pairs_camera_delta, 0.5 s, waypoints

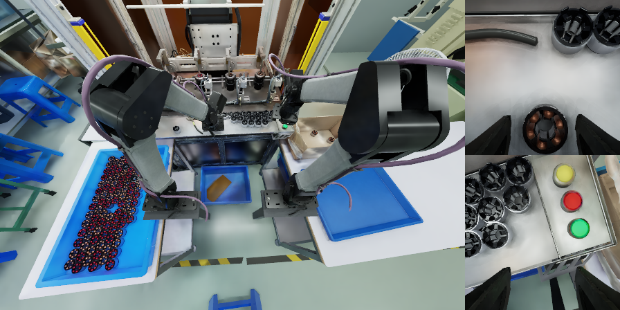R 232 -172 631, 9 8 99, 97 20 -10, 52. L -96 -155 689, -6 -8 99, 100 -6 5, 51. Camera 565, 1 -47 -88

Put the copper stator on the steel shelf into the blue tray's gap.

R: position x=+0 y=+0 z=+0 rotation rx=-0.1 ry=+0.1 rz=+0.0 grip=-1 | L: position x=+1 y=+0 z=+0 rotation rx=+0.1 ry=+0.0 rz=+0.0 grip=-14
